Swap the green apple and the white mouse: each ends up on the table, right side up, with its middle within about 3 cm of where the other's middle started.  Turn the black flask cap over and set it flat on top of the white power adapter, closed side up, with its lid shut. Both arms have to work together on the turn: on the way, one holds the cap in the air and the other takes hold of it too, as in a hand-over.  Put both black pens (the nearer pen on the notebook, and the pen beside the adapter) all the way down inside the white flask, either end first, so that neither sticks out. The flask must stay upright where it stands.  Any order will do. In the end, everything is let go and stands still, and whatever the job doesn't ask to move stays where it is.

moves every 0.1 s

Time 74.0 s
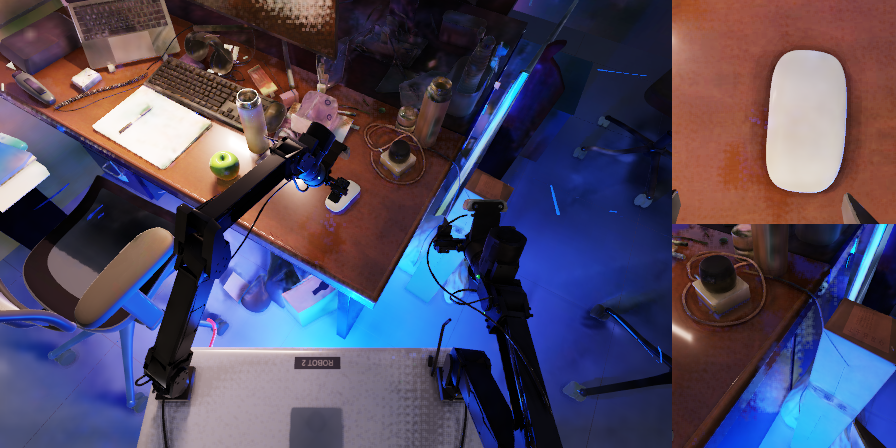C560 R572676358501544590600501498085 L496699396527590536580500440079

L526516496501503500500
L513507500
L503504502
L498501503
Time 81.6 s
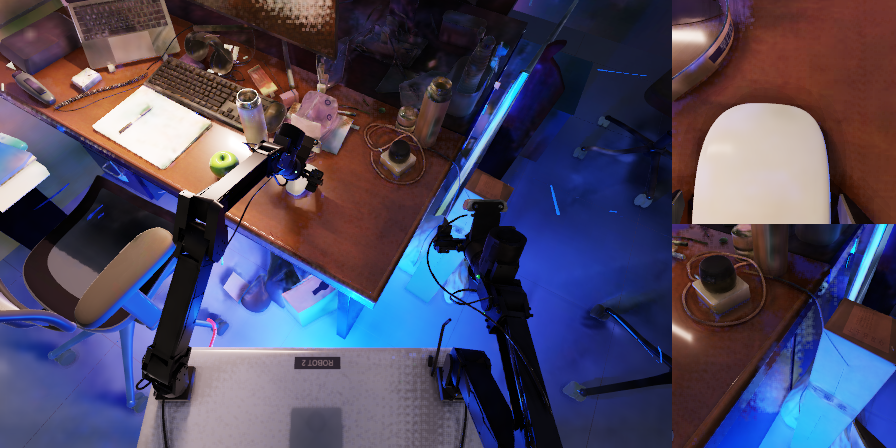C560 R572676358501544590600501498085 L480716416524587542586501450075

L500505497
L500505498
L500505498
L500505497
L500505497
L500505497
L500505498
L500504498
L500504498
L500504497
L500505497
L500505497
L500505497
L500505498
L500504498
L500504498
L500504498
L500504498
L500504498
L500504498
L500504498
L500504498
L500504498
L500503498
L500503498
L495490492
L491477485500500500500
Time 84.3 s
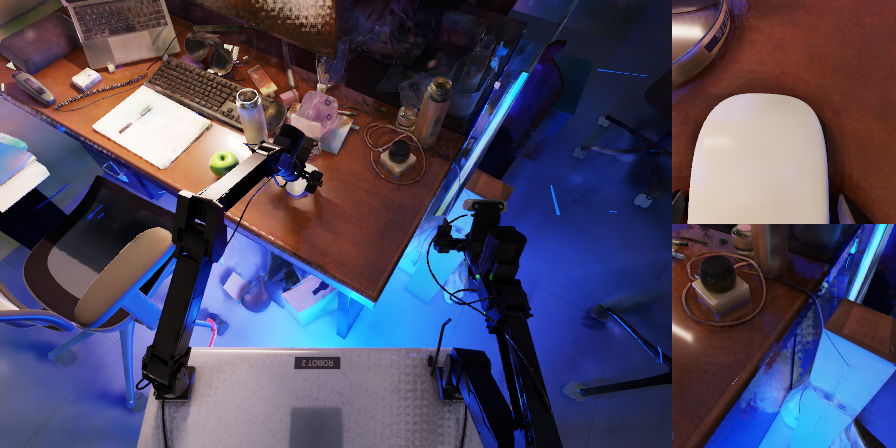C560 R572676358501544590600501498085 L479715414524588541586500450075

L481461474503498498500
L473453468506495497500
L464455466509492495500
L460460465512490494500
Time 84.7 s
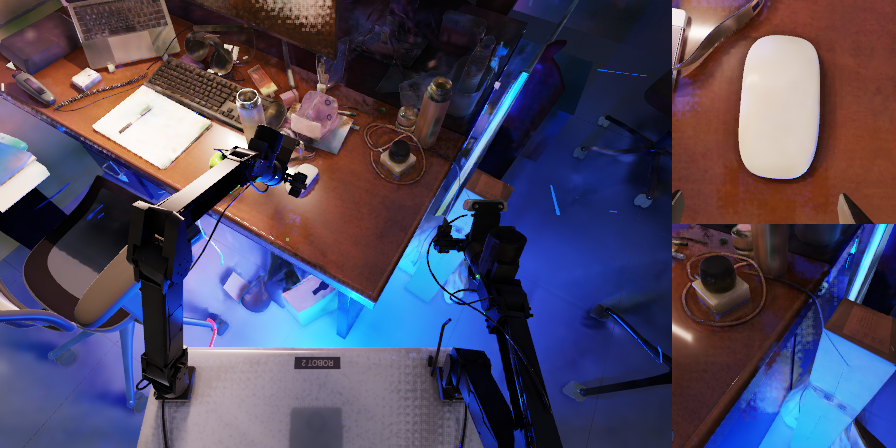C560 R572676358501544590600501498085 L468699400525584549589500454075

L457464464513489494500
L458464464514489494500
L458466463514489495500
L457468463514490495500
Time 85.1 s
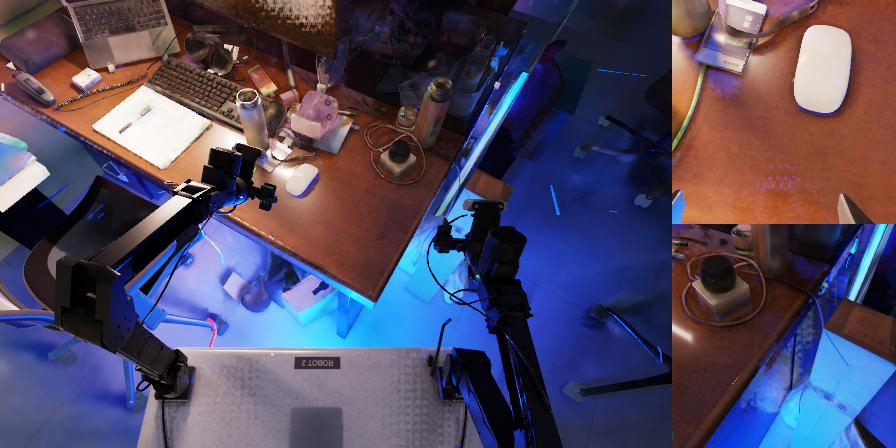C560 R572676358501544590600501498085 L452686384522573565594501467075

L456470462514490495500
L455471461514490496500
L458475462513490496500
L460478464512491497500
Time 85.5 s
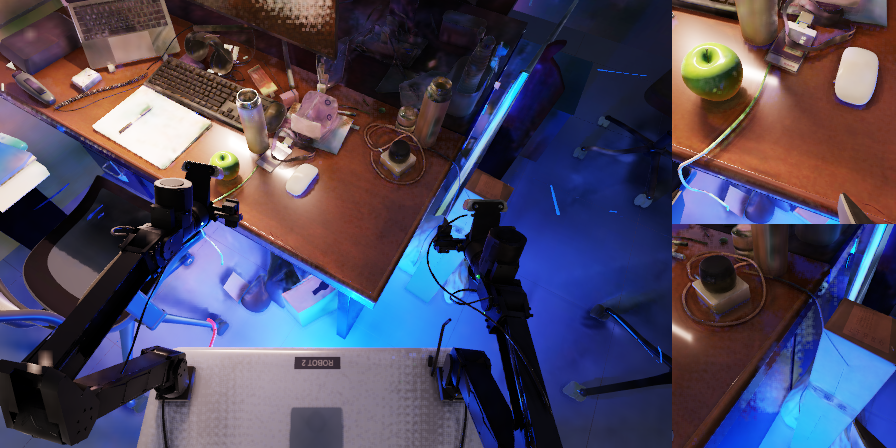C560 R572676358501544590600501498085 L435674369516558580598501480075

L469484472510493498500
L477490479507496498500
L489498489
L497502496
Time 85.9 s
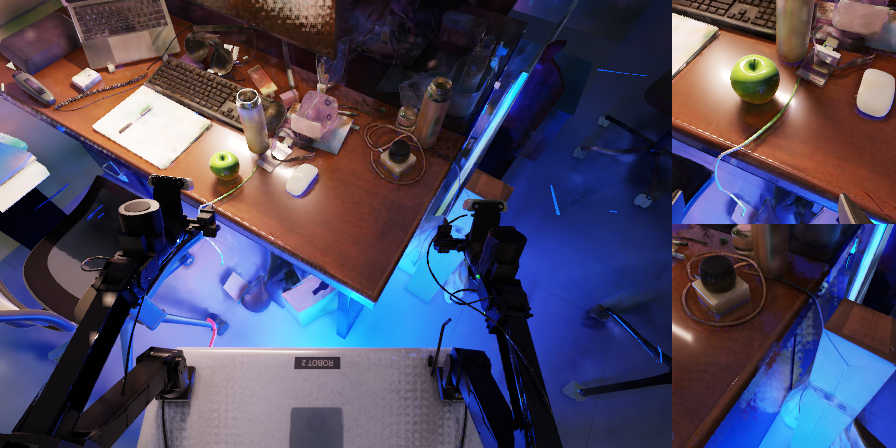C560 R572676358501544590600501498085 L427669362512550586599500486075

L501505499
L501504499
L501504500
L500503500
L500503500
L501503500
L501503500
L500503500
L500503500
L501503500
L501503500
L500503500
L500503500
L500503500
L501503500
L501503500
L500503500
L500503500
L500503500
L501503500
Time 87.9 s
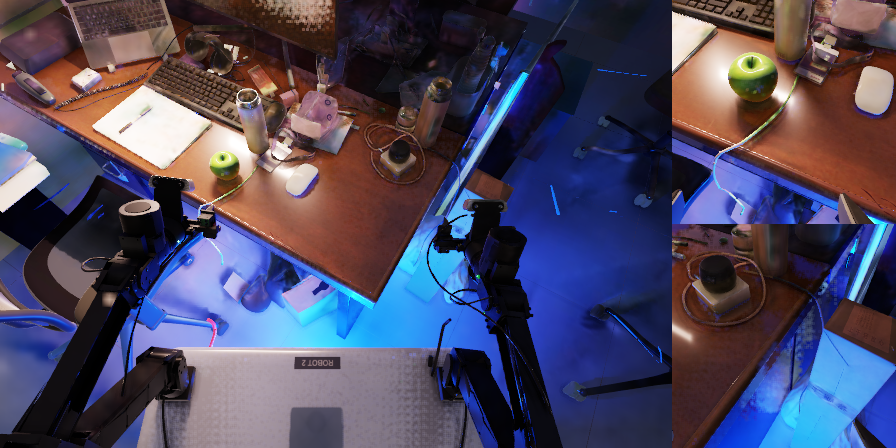C560 R572676358501544590600501498085 L427670362513551585599500486075

L501503500
hold
hold
hold
hold
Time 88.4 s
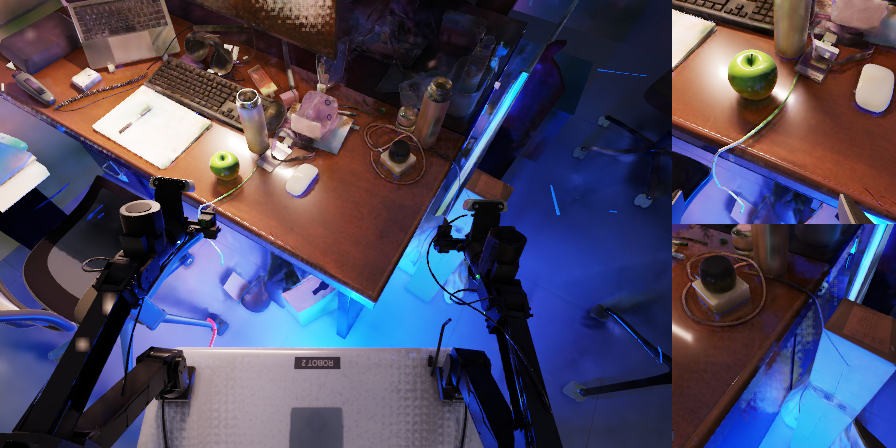C560 R572676358501544590600501498085 L427670362513551585599500486075

hold
hold
hold
hold
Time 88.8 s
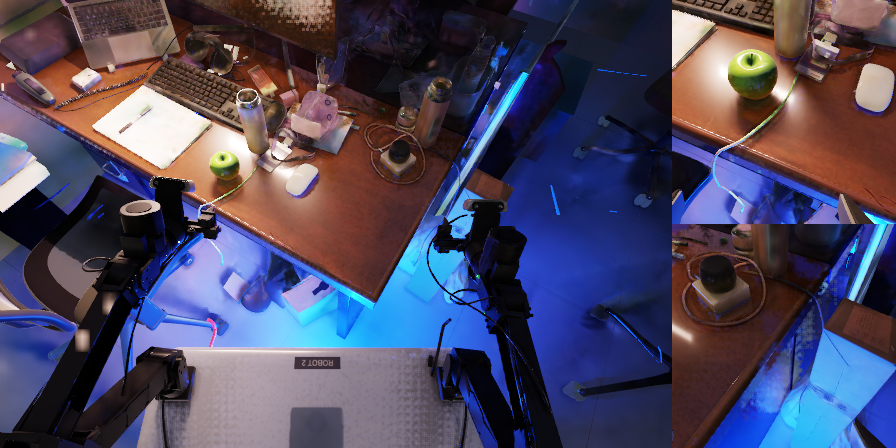C560 R572676358501544590600501498085 L427670362513551585599500486075

hold
hold
hold
hold
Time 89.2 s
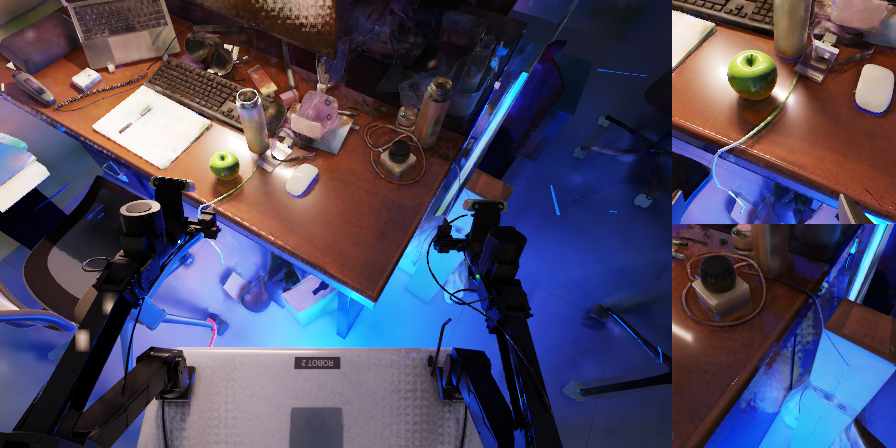C560 R572676358501544590600501498085 L427670362513551585599500485075

done
